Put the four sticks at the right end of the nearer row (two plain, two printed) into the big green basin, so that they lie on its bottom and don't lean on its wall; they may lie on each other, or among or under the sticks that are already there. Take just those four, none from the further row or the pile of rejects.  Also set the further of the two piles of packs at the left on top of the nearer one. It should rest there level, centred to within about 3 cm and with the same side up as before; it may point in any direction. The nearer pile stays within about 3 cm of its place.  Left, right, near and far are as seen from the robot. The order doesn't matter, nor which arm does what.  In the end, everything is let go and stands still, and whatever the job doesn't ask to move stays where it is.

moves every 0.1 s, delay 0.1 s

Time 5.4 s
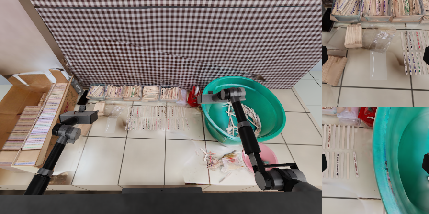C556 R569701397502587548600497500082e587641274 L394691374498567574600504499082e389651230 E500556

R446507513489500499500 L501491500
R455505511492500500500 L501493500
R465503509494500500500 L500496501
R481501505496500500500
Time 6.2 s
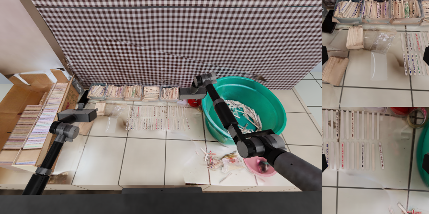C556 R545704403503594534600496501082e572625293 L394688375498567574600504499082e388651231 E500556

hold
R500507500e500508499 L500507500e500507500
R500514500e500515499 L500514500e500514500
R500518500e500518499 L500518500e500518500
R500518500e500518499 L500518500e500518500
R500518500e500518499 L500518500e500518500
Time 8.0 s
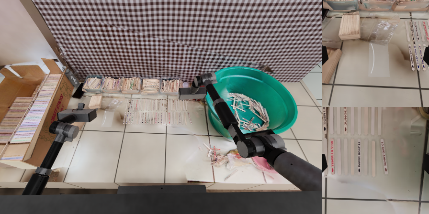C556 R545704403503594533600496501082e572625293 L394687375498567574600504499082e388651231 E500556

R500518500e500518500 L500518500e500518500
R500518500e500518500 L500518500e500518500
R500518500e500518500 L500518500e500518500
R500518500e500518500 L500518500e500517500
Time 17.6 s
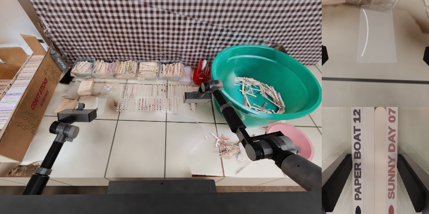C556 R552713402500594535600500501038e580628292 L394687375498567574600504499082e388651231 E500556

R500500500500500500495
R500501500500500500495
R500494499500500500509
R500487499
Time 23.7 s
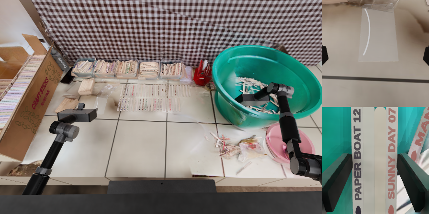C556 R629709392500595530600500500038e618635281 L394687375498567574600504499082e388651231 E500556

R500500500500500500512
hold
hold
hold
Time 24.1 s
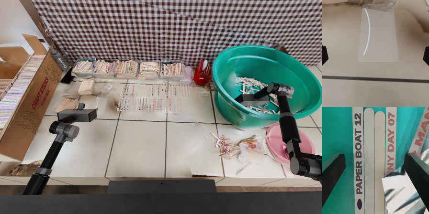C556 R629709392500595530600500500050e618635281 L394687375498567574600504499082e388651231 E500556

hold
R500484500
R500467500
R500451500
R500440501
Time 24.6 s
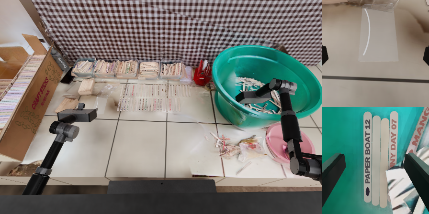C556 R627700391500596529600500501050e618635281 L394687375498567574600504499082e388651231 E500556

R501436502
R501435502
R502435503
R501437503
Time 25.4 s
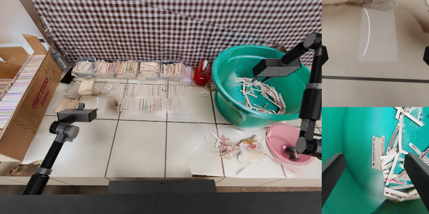C556 R626646392499595530600500502050e622624295 L394687375498567574600504499082e388651231 E500556

R500479502
R500494502
hold
hold
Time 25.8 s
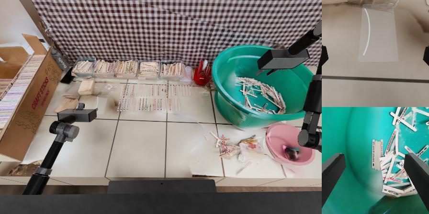C556 R627638393499595531600500501050e623620298 L394687375498567574600504499082e388651231 E500556

B498502494
B495504489
B493506483
B491507481
B491508479
B491508479
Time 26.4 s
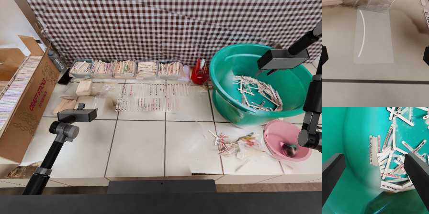C556 R627638393499595531600500501050e623620299 L394687375498567574600504499082e388651231 E500556

B491508479
B490508479
B490508479
B490508479
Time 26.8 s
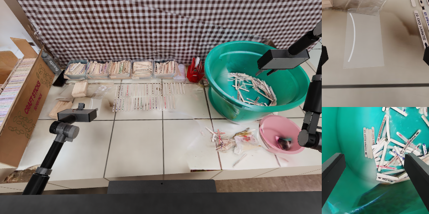C556 R627638393499595531600500501050e623620299 L394687375498567574600504499082e388651231 E500556

B491508480
B491508479
B491508479
B490509479
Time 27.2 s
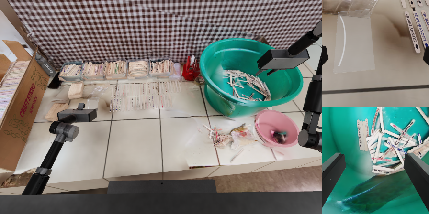C556 R627638393499595531600500501050e623620299 L394687375498567574600504499082e388651231 E500556

B490509479
B490509479
B490508479
B491508480
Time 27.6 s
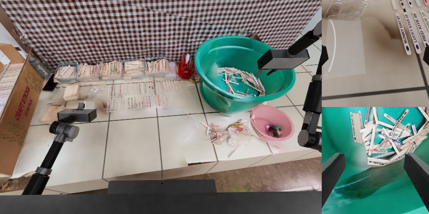C556 R627638393499595531600500501050e623620299 L394687375498567574600504499082e388651231 E500556

B491508480
B491508479
B491508479
B490508479
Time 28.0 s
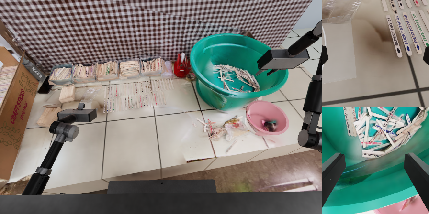C556 R627638393499595531600500501050e623620299 L394687375498567574600504499082e388651231 E500556

B490508479
B490508479
B490508479
B491508479
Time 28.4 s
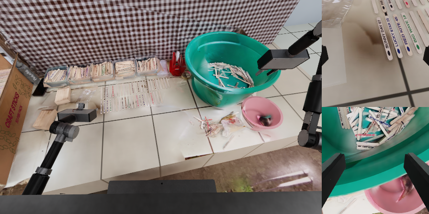C556 R627638393499595531600500501050e623620299 L394687375498567574600504499082e388651231 E500556

B491508480
B491508480
B490508479
B490508479
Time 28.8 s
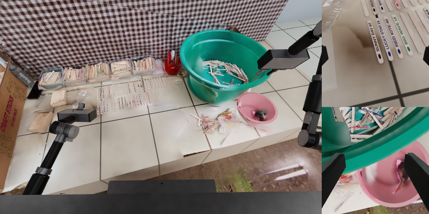C556 R627638393499595531600500501050e623620299 L394687375498567574600504499082e388651231 E500556

B490508479
B490508479
B491508479
B491508479
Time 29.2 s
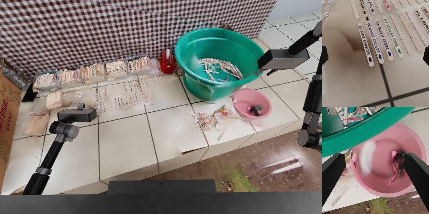C556 R627638393499595531600500501050e623620299 L394687375498567574600504499082e388651231 E500556

B491508479
B490508480
B490508480
B490508480
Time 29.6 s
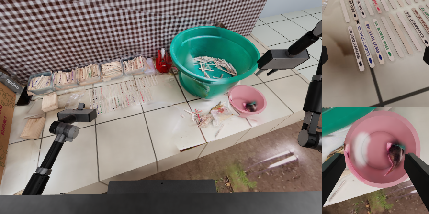C556 R627638393499595531600500501050e623620299 L394687375498567574600504499082e388651231 E500556

B490508479
B491508479
B491508479
B491508479
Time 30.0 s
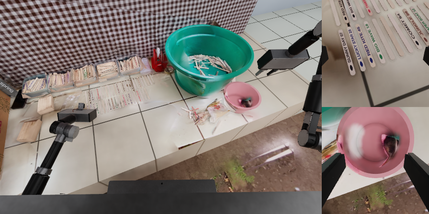C556 R627638393499595531600500501050e623620299 L394687375498567574600504499082e388651231 E500556

B490508479
B490508479
B490508479
B490508479
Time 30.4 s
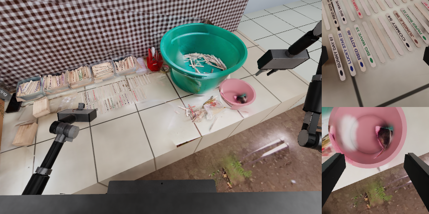C556 R627638393499595531600500501050e623620299 L394687375498567574600504499082e388651231 E500556

B490508479
B490508480
B491508480
B491508480
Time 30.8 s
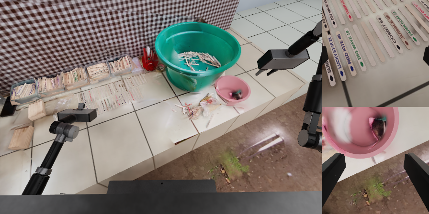C556 R627638393499595531600500501050e623620299 L394687375498567574600504499082e388651231 E500556

B491508479
B490508479
B490508479
B490508479
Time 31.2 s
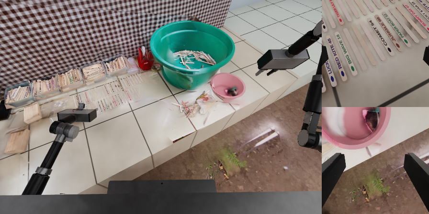C556 R627638393499595531600500501050e623620299 L394687375498567574600504499082e388651231 E500556

B490508479
B490508479
B490508479
B493506485
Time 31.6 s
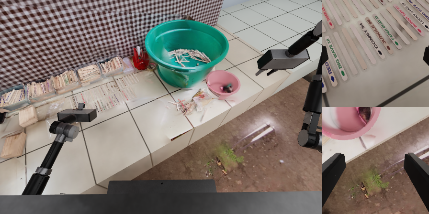C556 R627638393499595531600500501050e623620299 L394687375498567574600504499082e388651231 E500556

B495503491
hold
hold
hold
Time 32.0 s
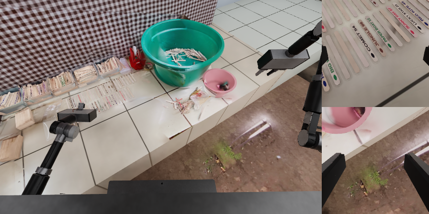C556 R627638393499595531600500501050e623620299 L394687375498567574600504499082e388651231 E500556

hold
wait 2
L491502503500499501500e498500503
L466507511498496503500e493499512
L433511520497491505500e488496525
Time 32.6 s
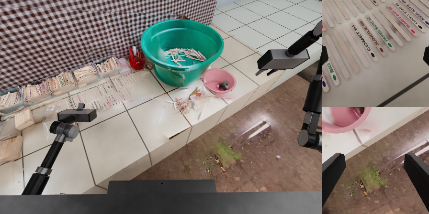C556 R627638393499595531600500501050e623620299 L391689376497568573600504500082e387650233 E500556

L403509526497486506500e483493534
L380506524495482506500e479490542
L365499519495479504500e476485548
L361493511497477500500e475481549
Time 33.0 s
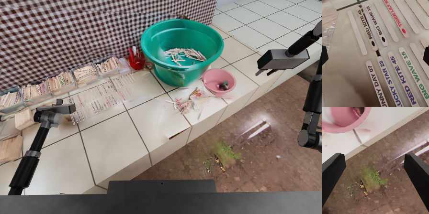C556 R627638393499595531600500501050e623620299 L347693384476572566597513521082e380647247 E500556

L370490500498477497500e476478546
L386490492499477494500e477476544
L405491487501479492500e480476538
L428494487502483491500e483478531
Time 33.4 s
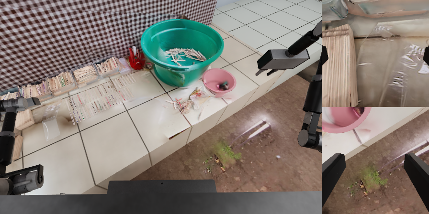C556 R627638393499595531600500501050e623620299 L295691382460576552585509552082e370638265 E500556

L453496489502488493500e487483522
L475497493501493496500e493490513
L491499498500497498500e497496506
L498499501
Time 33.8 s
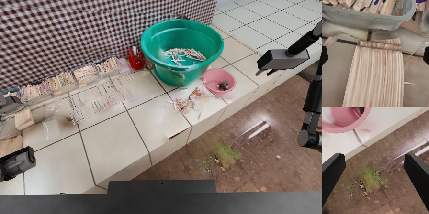C556 R627638393499595531600500501050e623620299 L277689378459578547576501565082e365631274 E500556

hold
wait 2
L493516511501501500500
L486532523501503500500
L488533519
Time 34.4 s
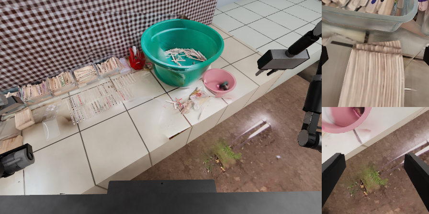C556 R627638393499595531600500501050e623620299 L275695381460578548577500564082e363629276 E500556

L492527511
L497523505
L499516501
L500514500
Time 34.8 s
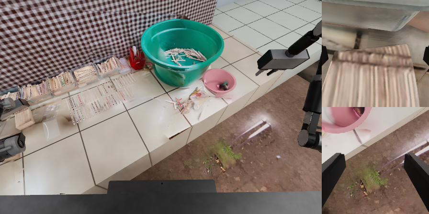C556 R627638393499595531600500501050e623620299 L273706386461578549578500563082e358620284 E500556

L500512500
L500511500
L500510500
L500505500
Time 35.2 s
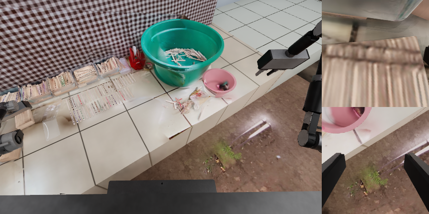C556 R627638393499595531600500501050e623620299 L273711386461578549578500563082e357617287 E500556

L500502500
L500501500500501500473
L500500500500501500473
L500500500500500500483
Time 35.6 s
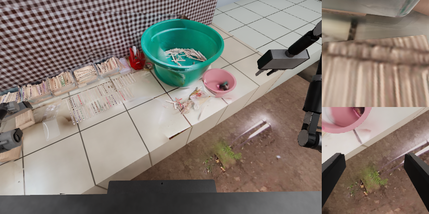C556 R627638393499595531600500501050e623620299 L273712386461578549578500562074e356616288 E500556

L500501500500500500483
L500500501500500500483
L500495500
L500491500
L500484499
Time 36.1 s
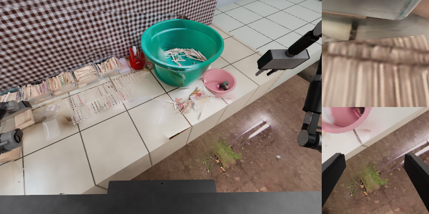C556 R627638393499595531600500501050e623620299 L272710386461578549578500562074e356617287 E500556

L500477500
L500488499
L500497501
hold
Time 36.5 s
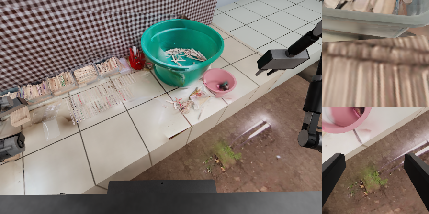C556 R627638393499595531600500501050e623620299 L272703386461578549578500562074e358621284 E500556

hold
hold
hold
L501487492500499500490
L501473483500498500490
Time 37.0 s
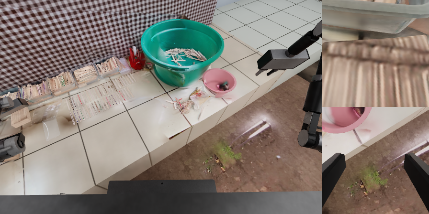C556 R627638393499595531600500501050e623620299 L272702385461578548578500563074e359622282 E500556

L502482465500496500490
L505496450500493500490
L506504444500492500490
L506503445500493500490
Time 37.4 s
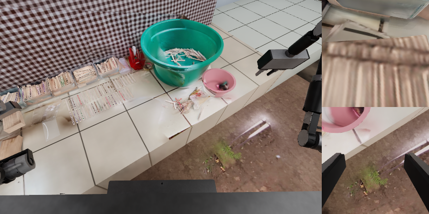C556 R627638393499595531600500501050e623620299 L274696369458578545573500568074e366634269 E500556

L506505444500494500490
L506505444500493500490
L506504445499493499490
L506504448499493499490
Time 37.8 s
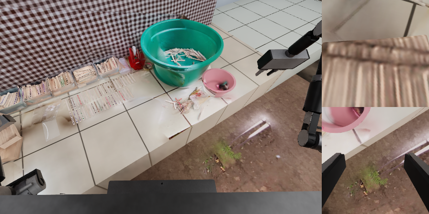C556 R627638393499595531600500501050e623620299 L277697346453578541566500575074e376643254 E500556

L503509465500495500490
L502519482
L501517492
L501513498
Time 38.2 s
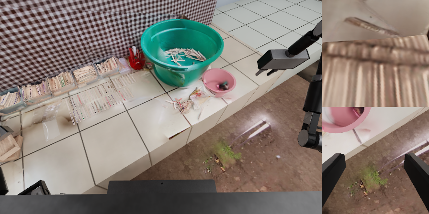C556 R627638393499595531600500501050e623620299 L278701333451579538561500579074e381647246 E500556

L500506499
hold
hold
hold
L500501500500500500514
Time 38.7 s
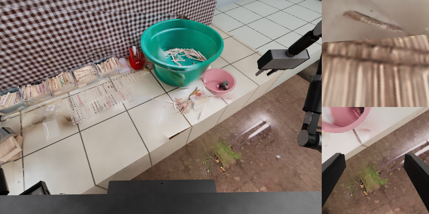C556 R627638393499595531600500501050e623620299 L278703333451579538561500579074e382647245 E500556

L500501500500500500510
hold
hold
hold
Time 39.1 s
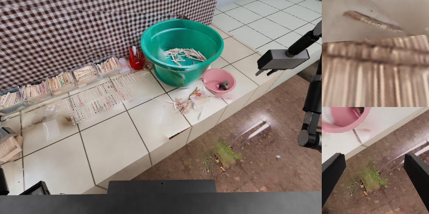C556 R627638393499595531600500501050e623620299 L278703333451579538561500579084e382647245 E500556

hold
L501484500
L501468500
L516470497
L533477493
L541483491
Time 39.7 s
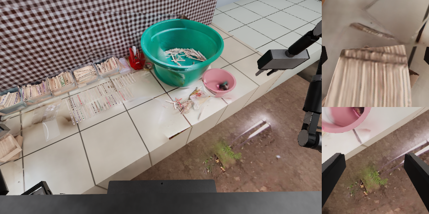C556 R627638393499595531600500501050e623620299 L282691332451578538561500579084e385648245 E500556

L544486490
L540489491
L535491493
L518497496
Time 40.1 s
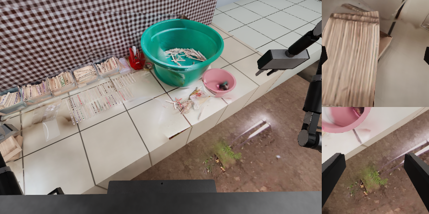C556 R627638393499595531600500501050e623620299 L299685328451578538561500579084e398650241 E500556

L505500499
hold
hold
hold
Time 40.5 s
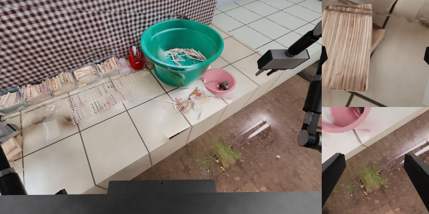C556 R627638393499595531600500501050e623620299 L303685328451579538561500579084e402650240 E500556

hold
hold
hold
hold
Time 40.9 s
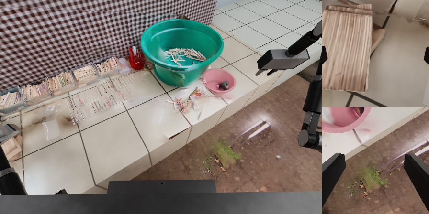C556 R627638393499595531600500501050e623620299 L303685328451579538561500579084e402650240 E500556

hold
hold
hold
hold
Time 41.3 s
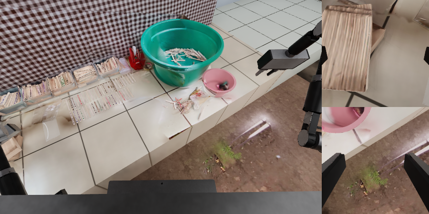C556 R627638393499595531600500501050e623620299 L303685328451579538561500579084e402650240 E500556

hold
hold
hold
hold
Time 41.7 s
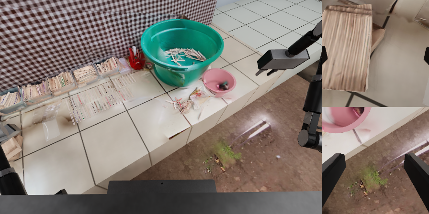C556 R627638393499595531600500501050e623620299 L303685328451579538561500579084e402650240 E500556

done
